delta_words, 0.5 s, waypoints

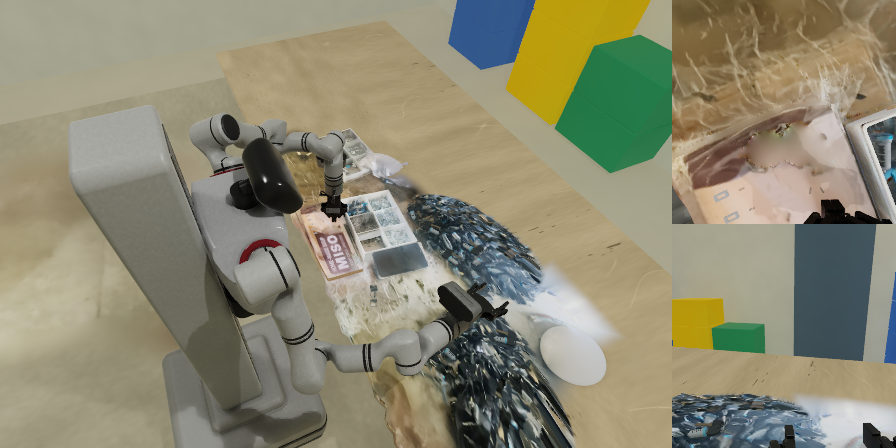R 399 929 552, 77 25 59, 61 -1 -79, 63. L -8 1080 947, 0 100 0, 100 0 -6, 1. Camera 1105, 0 76 65, 100 0 0

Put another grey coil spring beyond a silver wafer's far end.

L left 6 up 13 near 2 tipnear 1 cw 6 close 1
